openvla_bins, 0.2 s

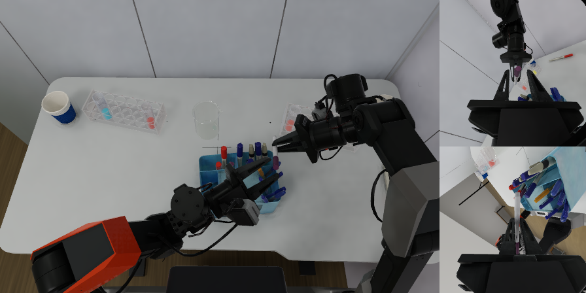R 129 1 702, -80 22 56, 47 80 37, 9. L 99 45 642, 85 -52 6, 47 80 36, 35. Camera 853, -1 -45 -89

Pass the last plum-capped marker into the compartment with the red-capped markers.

128 128 128 128 128 128 0 135 124 128 127 127 128 86
